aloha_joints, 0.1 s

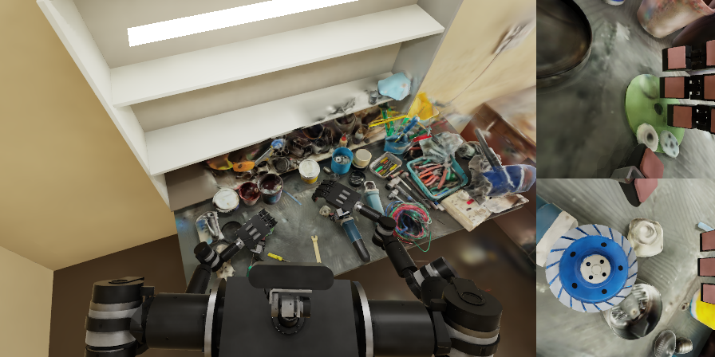R joints 138 -75 -136 -34 144 42 -120, 606 -230 87, -24 81 -54, 95 8 -29, 92, tips -31 89 164, 11 185 206, 6 210 182, 8 230 153. L joints 68 93 96 46 60 48 150, 502 99 19, -2 -81 -59, -100 5 -3, 48, tips -23 -98 157, -23 -149 163, -35 -168 137, -34 -185 109. Camera -111 25 1467, 55 4 -84, 3 -100 -2
[1.181, 1.625, 1.677, 0.801, 1.039, 0.830, 2.617, 0.40, -0.023, -0.098, 0.157, -0.023, -0.149, 0.163, -0.035, -0.168, 0.137, -0.034, -0.185, 0.109, 2.406, -1.308, -2.366, -0.590, 2.510, 0.737, -2.095, 0.78, -0.031, 0.089, 0.164, 0.011, 0.185, 0.206, 0.006, 0.210, 0.182, 0.008, 0.230, 0.153]

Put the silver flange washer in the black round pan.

[1.162, 1.624, 1.678, 0.755, 1.029, 0.851, 2.659, 0.38, -0.024, -0.098, 0.157, -0.018, -0.146, 0.160, -0.036, -0.166, 0.136, -0.035, -0.183, 0.108, 2.406, -1.308, -2.366, -0.590, 2.510, 0.737, -2.095, 0.78, -0.031, 0.089, 0.163, 0.011, 0.185, 0.206, 0.005, 0.210, 0.182, 0.007, 0.230, 0.153]
